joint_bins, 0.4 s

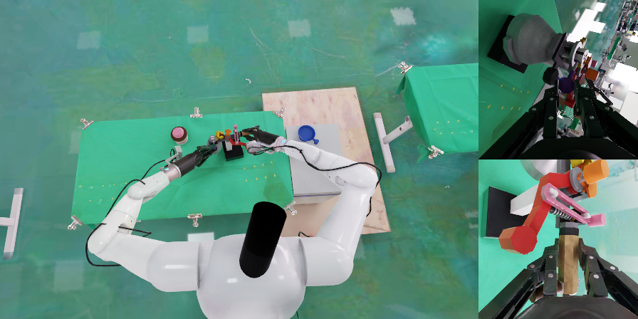R joints 92 -55 -104 68 -47 -11 -35, 575 -20 207, 50 61 -61, 69 14 71, 26. L joints -47 35 48 -79 44 28 -103, 491 139 234, 60 -64 -48, 49 -18 85, 21. Camera 55 30 1415, 30 -1 -95, -3 -100 0

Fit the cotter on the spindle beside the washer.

128 128 128 128 128 128 128 0 126 129 128 130 128 130 128 0
